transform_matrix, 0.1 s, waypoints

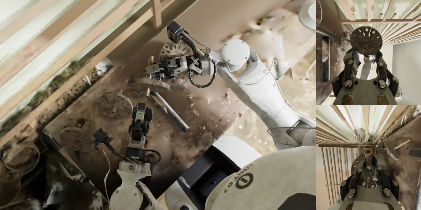R 460 -53 206, 59 81 -4, 1 -6 -100, 16. L 390 35 210, 64 -77 -1, 0 -1 100, 45. Camera 255 58 849, 17 -10 -98, -68 -73 -5
right matrix: 0.810 0.014 0.586 0.460 -0.584 -0.060 0.809 -0.053 0.047 -0.998 -0.041 0.206; gripper: 0.016
left matrix: 0.768 0.002 0.641 0.390 0.641 -0.006 -0.768 0.035 0.002 1.000 -0.006 0.210; gripper: 0.045

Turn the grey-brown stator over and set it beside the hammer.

right matrix: 0.816 0.005 0.578 0.461 -0.578 -0.015 0.816 -0.046 0.013 -1.000 -0.009 0.215; gripper: 0.000
left matrix: 0.769 0.004 0.639 0.393 0.639 -0.006 -0.769 0.028 0.001 1.000 -0.007 0.210; gripper: 0.046
